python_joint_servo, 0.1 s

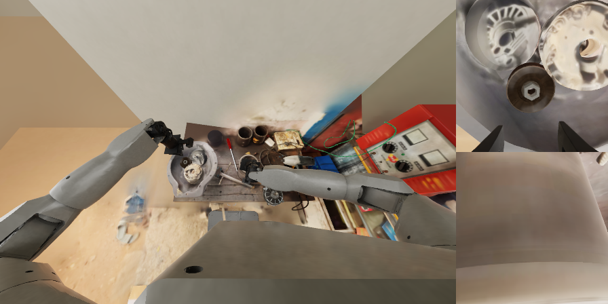R joints -40 -41 89 109 82 -9 70, 444 -64 173, 57 -4 -82, 19 98 9, 27. L joints 16 61 -34 -108 -17 30 78, 463 315 279, 0 -17 -99, -100 0 0, 35. Torso joints -99. Base. Camera 159 61 908, 44 0 -90, 0 -100 0
right.servo_j([-0.691, -0.716, 1.561, 1.907, 1.424, -0.161, 1.225])
right.gripper.move(0.027)
left.servo_j([0.274, 1.072, -0.591, -1.882, -0.299, 0.525, 1.359])
left.gripper.move(0.035)
torso.move(-0.099)
base.move(0.000, 0.000, 0.000)

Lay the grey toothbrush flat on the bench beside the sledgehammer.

right.servo_j([-0.691, -0.716, 1.561, 1.906, 1.423, -0.161, 1.225])
left.gripper.move(0.034)
